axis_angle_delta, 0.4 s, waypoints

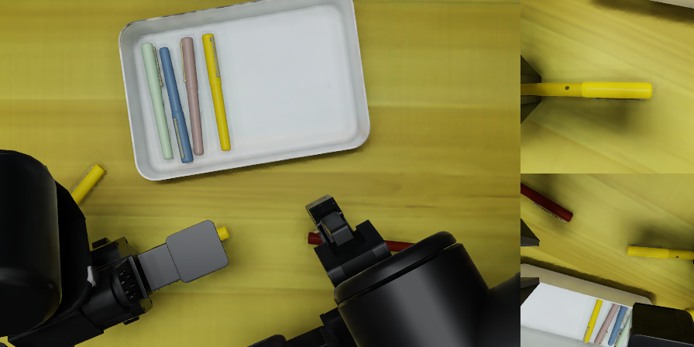R 260 -57 110, 42 22 -88, 78 41 47, 31. L 197 162 14, -1 0 -100, -92 -39 1, 12. Camera 300 2 698, 2 2 -100, 0 -100 -2

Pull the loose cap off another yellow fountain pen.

right position: 0.0 0.0 0.0; rotation: 0.50 0.87 -0.03 0.4; gripper: 3.2
left position: 0.0 -1.0 4.0; rotation: -0.22 -0.31 0.93 0.5; gripper: 0.0
